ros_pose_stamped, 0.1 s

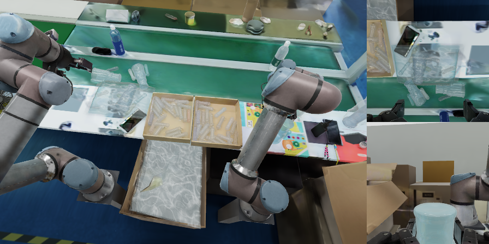R 367 -514 161, -99 -9 -10, -9 100 -1, 58. L 370 439 421, 46 -1 -89, 1 100 -1, 87. Camera -171 -30 1003, 51 3 -86, 11 -99 2
right_pose: {position: {x: 0.3673, y: -0.5138, z: 0.1610}, orientation: {x: 0.029, y: -0.740, z: 0.032, w: 0.672}}
right_gripper: {position: 0.0580}
left_pose: {position: {x: 0.3699, y: 0.4388, z: 0.4205}, orientation: {x: 0.006, y: 0.972, z: -0.005, w: 0.235}}
left_gripper: {position: 0.0874}

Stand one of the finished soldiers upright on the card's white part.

right_pose: {position: {x: 0.3665, y: -0.5136, z: 0.1499}, orientation: {x: 0.037, y: -0.733, z: 0.031, w: 0.679}}
right_gripper: {position: 0.0186}
left_pose: {position: {x: 0.3700, y: 0.4389, z: 0.4205}, orientation: {x: 0.006, y: 0.972, z: -0.005, w: 0.235}}
